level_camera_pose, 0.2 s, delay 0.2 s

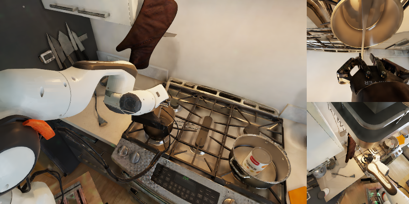R 28 587 613, 30 64 71, -92 0 39, 38. Camera 788, 0 70 71, 100 1 0
R507647403530564571408500539038

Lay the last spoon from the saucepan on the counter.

R510648409530562572408500538038
